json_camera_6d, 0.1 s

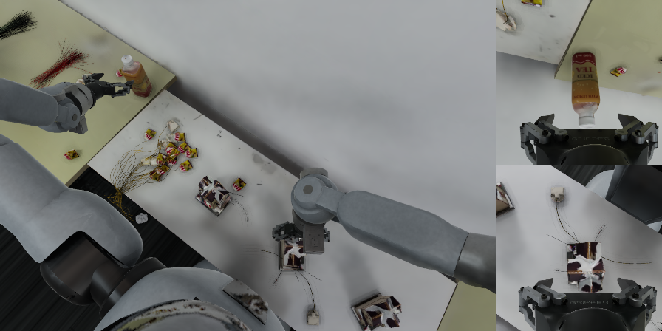R 137 215 860, 0 51 86, -100 -5 3, 102. L -417 -283 992, 18 -52 83, -97 -23 6, 101. Camera 1001, 0 -36 -93
{"right": {"position": [0.137, 0.215, 0.860], "rotation": [-0.058, 0.859, -0.509, -0.998, -0.052, 0.026], "gripper": 0.102}, "left": {"position": [-0.417, -0.283, 0.992], "rotation": [-0.161, 0.821, 0.547, -0.970, -0.233, 0.064], "gripper": 0.101}}

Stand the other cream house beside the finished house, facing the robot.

{"right": {"position": [0.137, 0.233, 0.886], "rotation": [-0.058, 0.855, -0.516, -0.998, -0.052, 0.027], "gripper": 0.102}, "left": {"position": [-0.418, -0.283, 0.992], "rotation": [-0.162, 0.822, 0.547, -0.970, -0.234, 0.064], "gripper": 0.102}}
